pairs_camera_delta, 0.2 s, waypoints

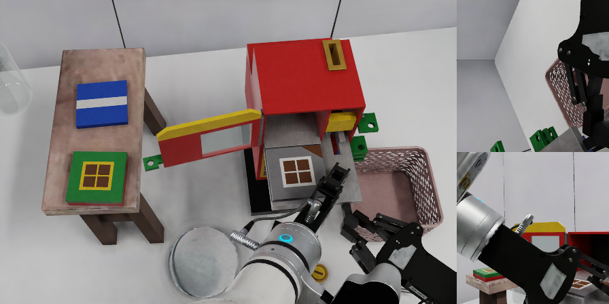R 155 91 648, -76 -56 33, 65 -68 35, 18. L 126 52 667, 43 -33 84, -31 82 49, 47. Camera 834, 0 -47 -88

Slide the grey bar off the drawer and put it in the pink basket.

R: position x=+0 y=+0 z=+0 grip=-18 | L: position x=-11 y=+3 z=+1 rotation rx=-0.1 ry=+0.1 rz=-0.2 grip=+1
